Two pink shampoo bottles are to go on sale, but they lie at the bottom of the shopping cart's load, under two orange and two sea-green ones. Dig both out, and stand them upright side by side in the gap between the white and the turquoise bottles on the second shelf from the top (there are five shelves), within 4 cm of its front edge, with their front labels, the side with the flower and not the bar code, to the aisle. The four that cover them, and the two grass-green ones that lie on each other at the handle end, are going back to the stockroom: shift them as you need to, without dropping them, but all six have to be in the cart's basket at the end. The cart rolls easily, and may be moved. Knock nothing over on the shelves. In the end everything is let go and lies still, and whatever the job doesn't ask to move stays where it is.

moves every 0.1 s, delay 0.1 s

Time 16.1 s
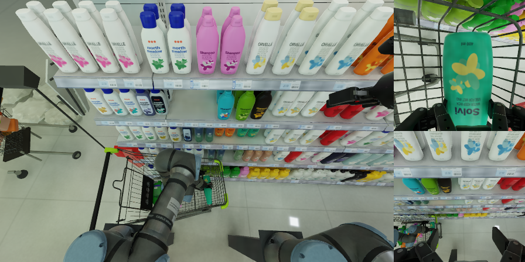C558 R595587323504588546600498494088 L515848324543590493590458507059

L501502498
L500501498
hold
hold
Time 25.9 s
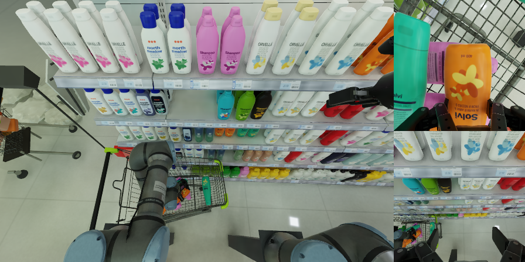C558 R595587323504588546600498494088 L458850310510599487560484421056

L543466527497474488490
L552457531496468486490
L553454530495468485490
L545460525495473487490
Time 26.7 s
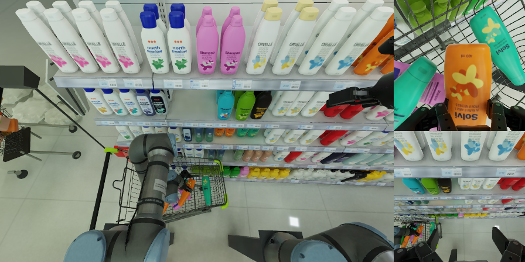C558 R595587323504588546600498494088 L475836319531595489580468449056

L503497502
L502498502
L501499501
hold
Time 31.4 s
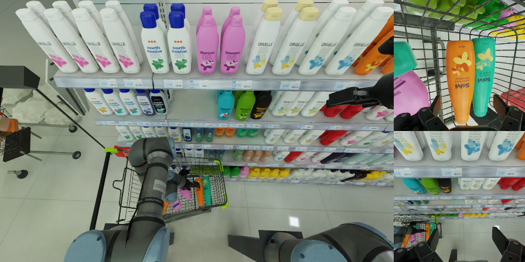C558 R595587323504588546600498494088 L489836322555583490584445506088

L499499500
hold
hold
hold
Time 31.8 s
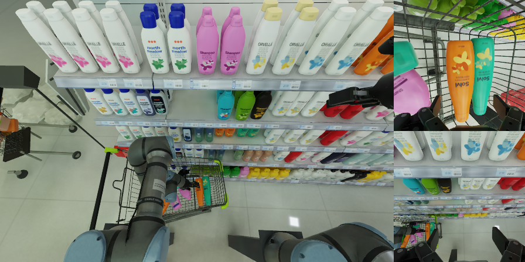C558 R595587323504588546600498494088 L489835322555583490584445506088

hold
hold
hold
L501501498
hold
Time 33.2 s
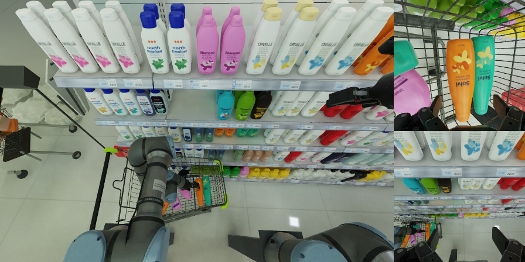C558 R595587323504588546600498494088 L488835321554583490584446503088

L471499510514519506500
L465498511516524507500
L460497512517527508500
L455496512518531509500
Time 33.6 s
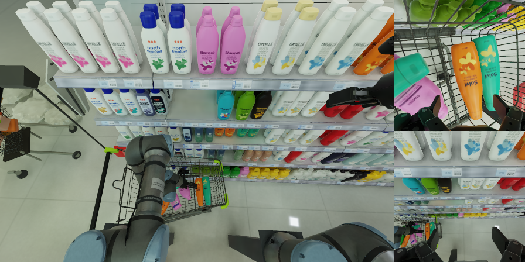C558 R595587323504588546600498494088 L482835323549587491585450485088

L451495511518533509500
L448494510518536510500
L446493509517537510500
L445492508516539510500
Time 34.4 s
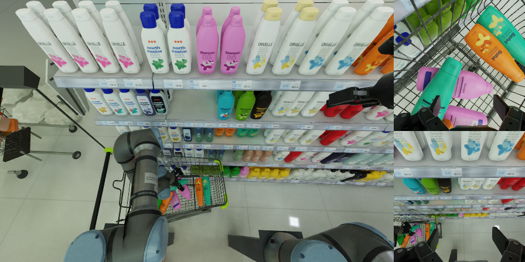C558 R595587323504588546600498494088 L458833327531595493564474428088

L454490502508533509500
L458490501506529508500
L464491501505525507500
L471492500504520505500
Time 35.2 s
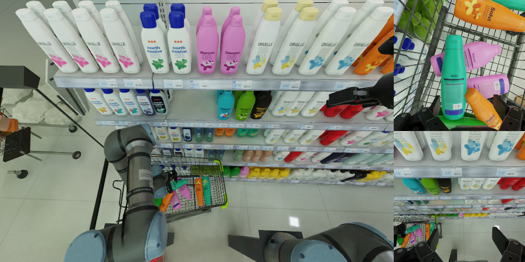C558 R595587323504588546600498494088 L442829326517598492531487406088

L497499502
L498499502
L498499502
L498499502
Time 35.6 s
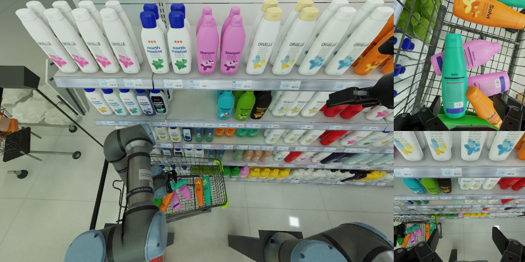C558 R595587323504588546600498494088 L441829326517598492529488405088

L499500502
L499500501
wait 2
L501508502
L504526506
L507550510
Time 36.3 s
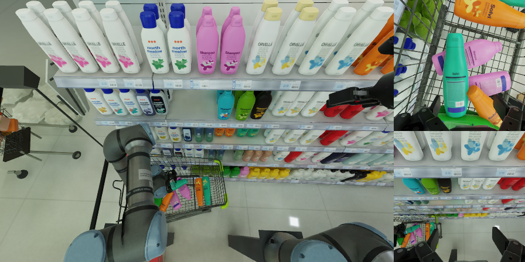C558 R595587323504588546600498494088 L440829327516598493529488405088

L511570511
L513578511
L513569508
L510550505
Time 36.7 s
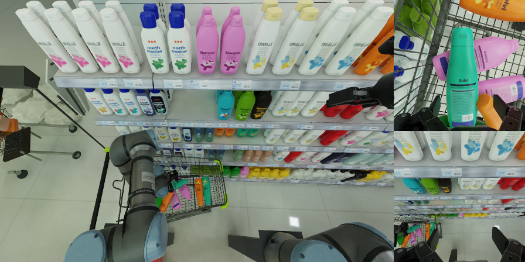C558 R595587323504588546600498494088 L442843330516598493529488405088

L507531501
L505517499
L503509498
L502504498
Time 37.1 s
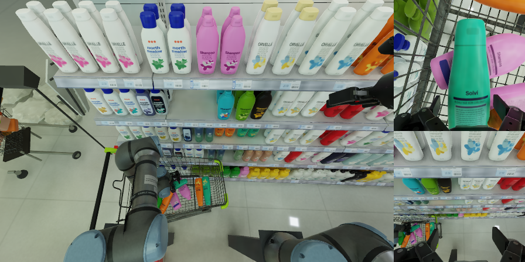C558 R595587323504588546600498494088 L444852332516598493529488405088

L502503497
L502501498
L501501498
hold
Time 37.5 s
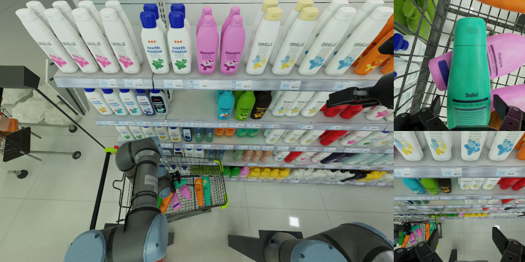C558 R595587323504588546600498494088 L444853331516598493529488405088

hold
hold
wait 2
L500499500500501500460
L500499500500501500460
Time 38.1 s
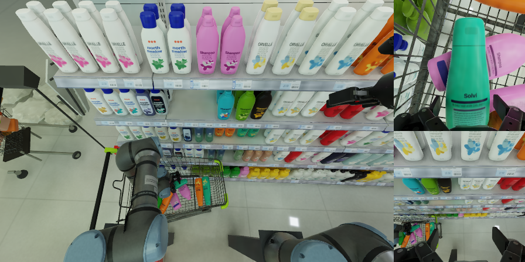C558 R595587323504588546600498494088 L444853331516598492529488405088

L500499500500501500460
hold
L500499502500500500460
L500499501500500500460
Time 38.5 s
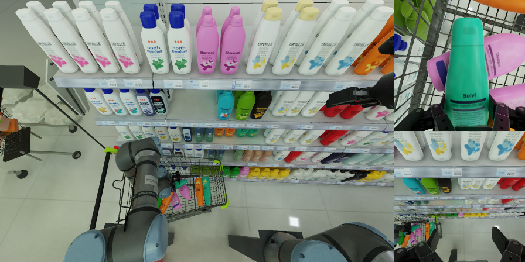C558 R595587323504588546600498494088 L444853331516598492528488405063

L500500501500500500460
L500500501500500500460
L500500501500500500460
hold
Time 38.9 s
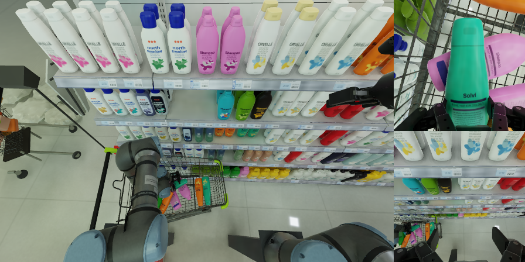C558 R595587323504588546600498494088 L444853331516598492528488405060

L506492502
L522472506500501501490
L546441507501503502490
L574408503501505502490
L565418501501505502490
L582398490501506502490
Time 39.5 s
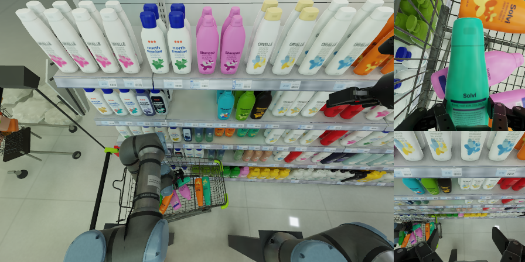C558 R595587323504588546600498494088 L453841333515599492526488404060

L562422488501504501490
L575405475501505501490
L581395462502506501490
L566414465501505501490
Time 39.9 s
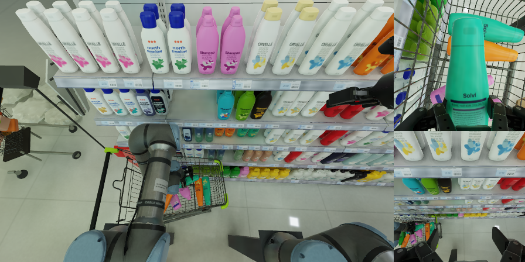C558 R595587323504588546600498494088 L471820330513599492522490403060

L563415459501505500490
L548433463501504500490
L533453472
L521470481
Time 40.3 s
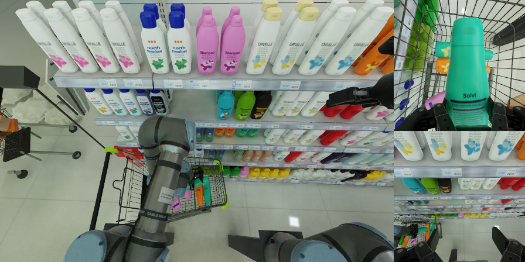C558 R595587323504588546600498494088 L486799322513599493518491402060

L511484489
L505492494
L502497497
hold
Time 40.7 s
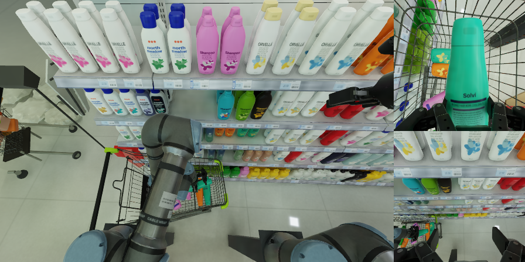C558 R595587323504588546600498494088 L490793318513599493517491402060

L498502501
L498503502
L498503502
L498503502
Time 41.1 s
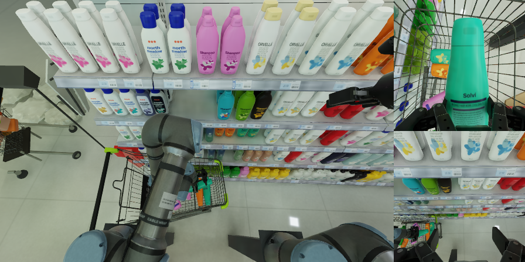C558 R595587323504588546600498494088 L490793318513599493517491402060

L498503501
L499502500
hold
hold
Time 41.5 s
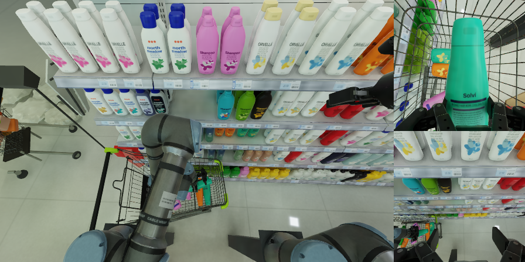C558 R595587323504588546600498494088 L490794318513599493517491402060

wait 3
L501500500500499500490
L502503501500496500490
L503508502499493501490
L505514504499488501490
L507521505498483501490
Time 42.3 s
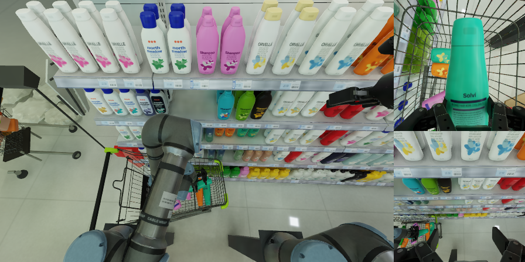C558 R595587323504588546600498494088 L490794318513599493520491402060

L509527506497478501490
L510533506497474501490
L512538507496470502490
L514542506496467502490
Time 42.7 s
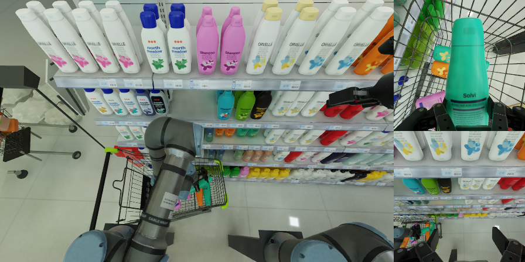C558 R595587323504588546600498494088 L492800319513599493536489407060

L515546506495464502490
L515549505495461502490
L515551504494460502490
L516552503494459502490
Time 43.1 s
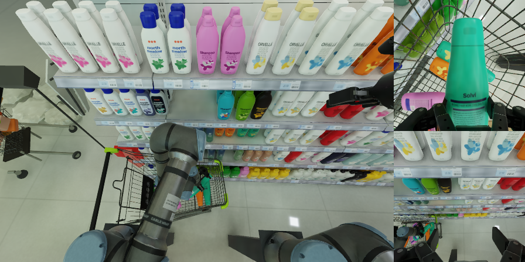C558 R595587323504588546600498494088 L496811321513599493561487422060

L515552502494458502490
L515551500494458502490
L514550499494459502490
L514549498495460502490
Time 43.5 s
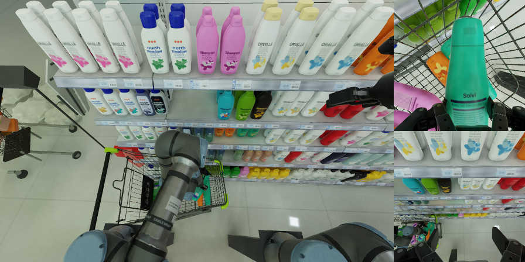C558 R595587323504588546600498494088 L499823321514599493584485448060

L513546497495462502490
L512543496495465502490
L510539495495468502490
L509535495496471502490
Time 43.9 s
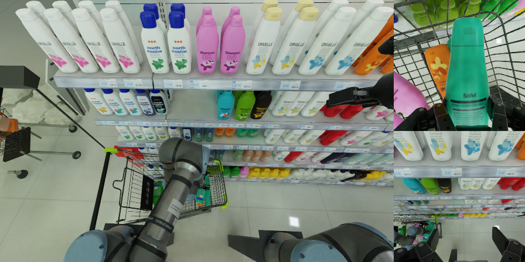C558 R595587323504588546600498494088 L503834321514599493596485478060

L507529495496476501490
L506524496497480501490
L504517497498486501490
L503511498499491500490
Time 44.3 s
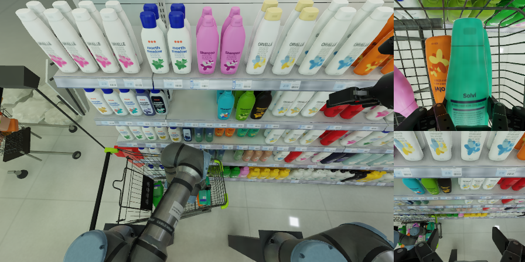C558 R595587323504588546600498494088 L504841320514599493599486500060

L501507499499495500490
L500504499
L500502500
hold
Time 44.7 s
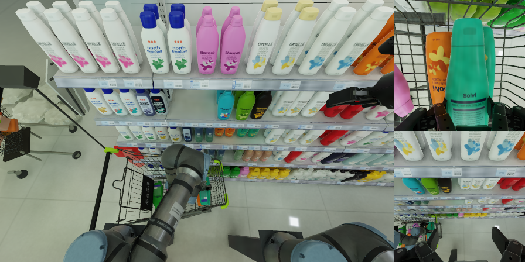C558 R595587323504588546600498494088 L505843319514599493599486505060

hold
hold
hold
L500500500500500500528
L500500500500500500528
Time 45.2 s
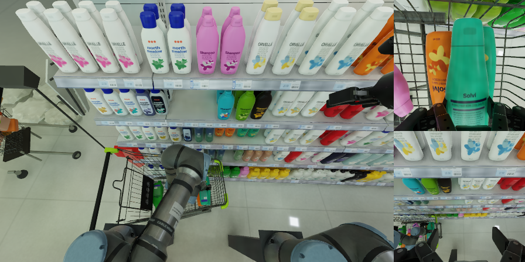C558 R595587323504588546600498494088 L505844319514599493599486506060

L500499500500500500528
L500499500500500500528
L500499500500500500528
L500499500500500500514
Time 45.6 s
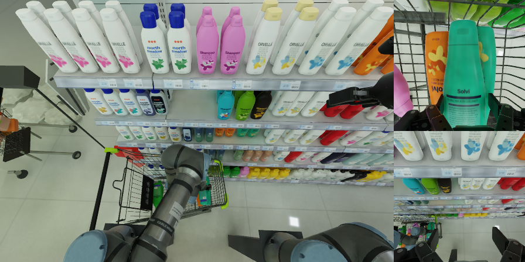C558 R595587323504588546600498494088 L505844319514599493599486506081

hold
hold
hold
L499490502
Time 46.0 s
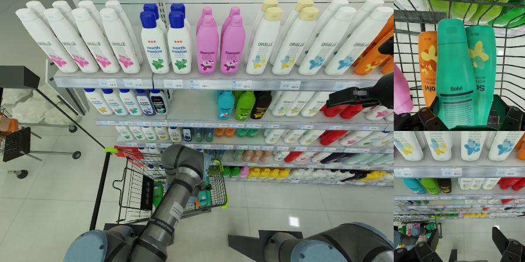C558 R595587323504588546600498494088 L505843319514599493599486506087

L496471503
L495462503
L495466502
L496476501
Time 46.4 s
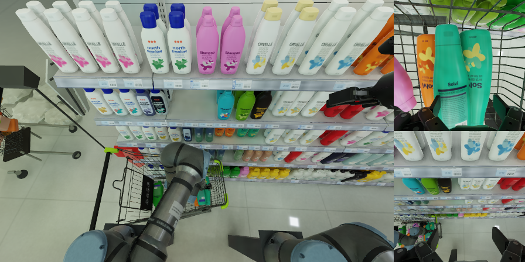C558 R595587323504588546600498494088 L504838320514599493599486506087

L498486500
L499493500
L499497500
hold
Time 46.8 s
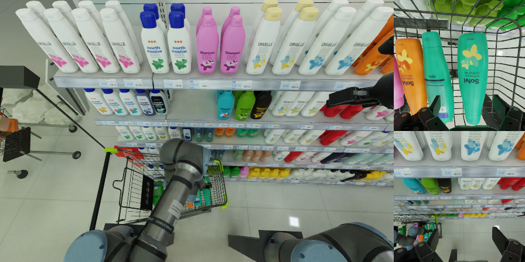C558 R595587323504588546600498494088 L504834320515599493599486506087

hold
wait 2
L490503504501497500500
L464509514504487501500
L429515523507475501500
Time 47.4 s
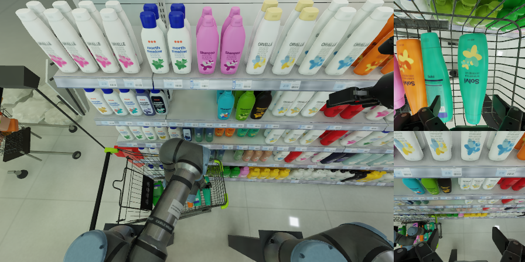C558 R595587323504588546600498494088 L503833321515599494599486507087

L395520526509462502500
L374521523511455502500
L397516515509463502500
L402513506508464502500
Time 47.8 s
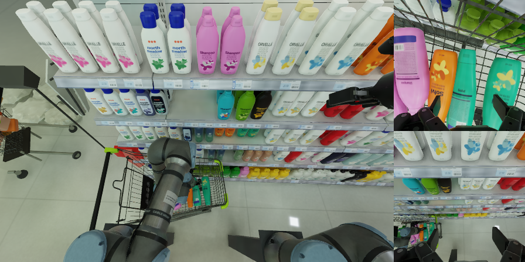C558 R595587323504588546600498494088 L482837327514599504594485531087

L424509500506472502500
L447506497504480501500
L466504496503487501500
L482502496502493501500
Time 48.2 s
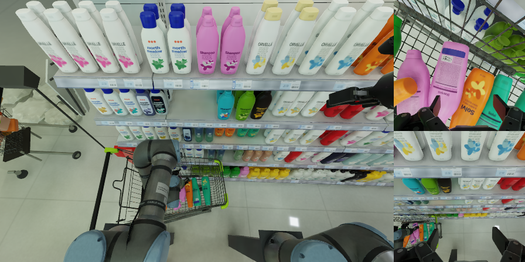C558 R595587323504588546600498494088 L462840329511599513584484552087

L491501497501496501500
L496501497
L498501498
L499501498
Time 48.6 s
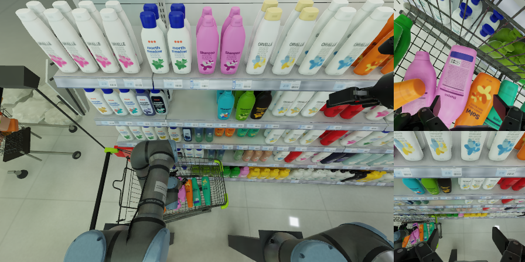C558 R595587323504588546600498494088 L459840328509598515581484556087

hold
hold
hold
hold
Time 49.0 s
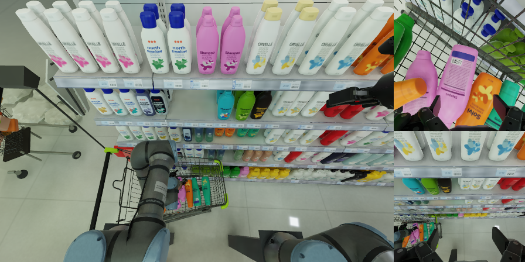C558 R595587323504588546600498494088 L459840328509598515581484556087

hold
L498504503501504500500
L494508506502507500500
L491512510503510500500
L489515512504511500500
L488516513505512500500
L487516513505512501500
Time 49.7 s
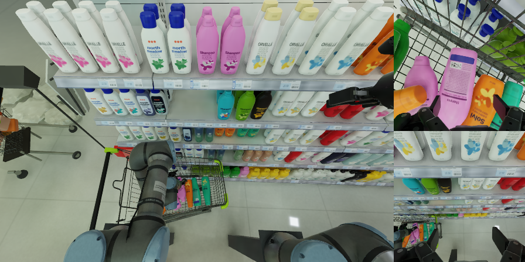C558 R595587323504588546600498494088 L457843330510598516585483550087

L487516513505513501500
L486516514505513501500
L486517514505513501500
L486517514506513501500
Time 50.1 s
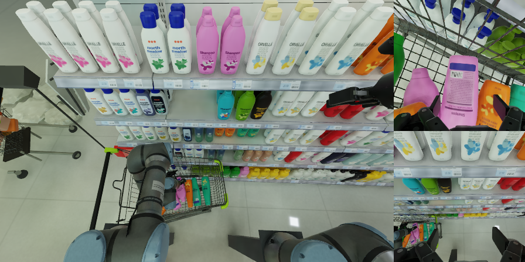C558 R595587323504588546600498494088 L454847332511598519590482540087

L490519512505510501500
L494520511505506501500
L498521509504503501500
L500521508503501501500
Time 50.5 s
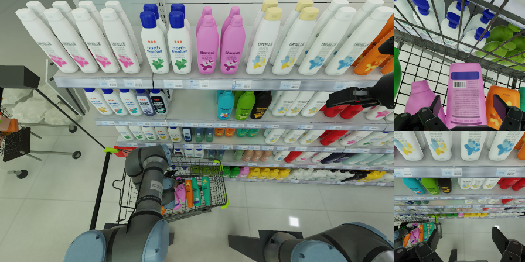C558 R595587323504588546600498494088 L452851335512597522593481532087

L501516506
L501516505502500500500
L501514505502500500500
L501514505503500500500
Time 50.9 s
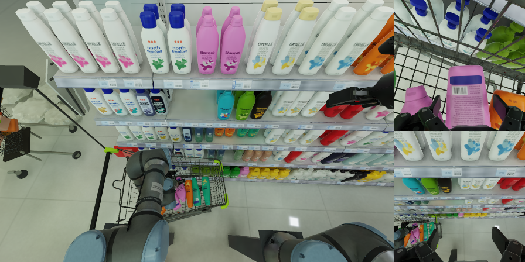C558 R595587323504588546600498494088 L452855337511596524593481531087

L502514505
L502513505
L502510504
L503508501
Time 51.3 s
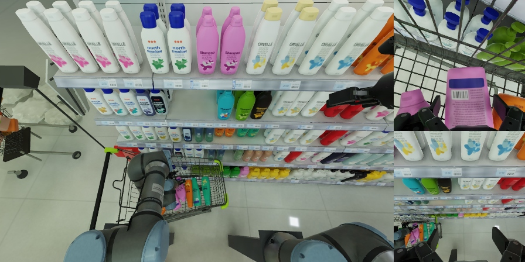C558 R595587323504588546600498494088 L452859338511596526593481530087

L504506499499500501500
L504505497
L504505496498500501500
L504504495497500501500
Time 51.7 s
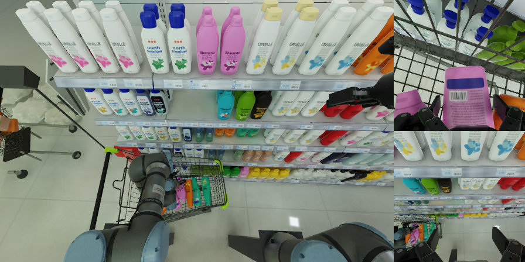C558 R595587323504588546600498494088 L453860338511596525593481530087

L504503496
L504502496
L503501497498501500500
L503500498
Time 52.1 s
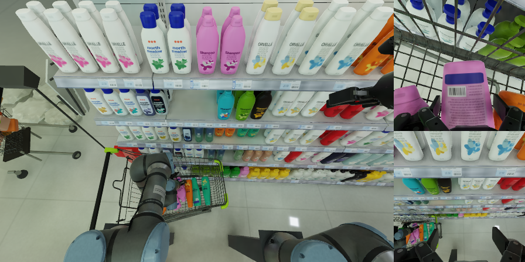C558 R595587323504588546600498494088 L454861336510597523594483531087

L502499498498501499500
L502499498
L502499498498501499500
L502499498
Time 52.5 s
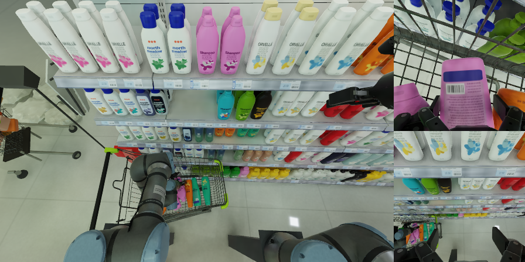C558 R595587323504588546600498494088 L454862335511597521594483530087

L502499498498500499500
L502499498
L502499498498500499500
L502499498
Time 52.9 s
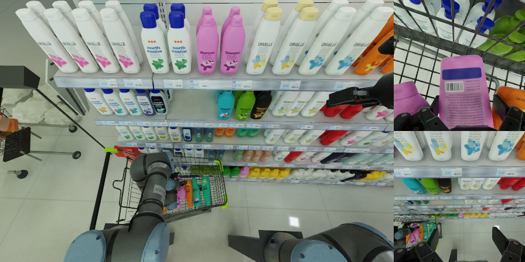C558 R595587323504588546600498494088 L455862334512597520594483530087

L502499498498500499500
L502499498
L502499498
hold
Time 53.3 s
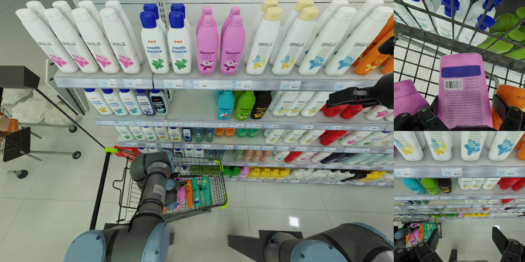C558 R595587323504588546600498494088 L455862333512598518594483531087

hold
hold
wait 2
L500500501499500500460
L500500501499501500460
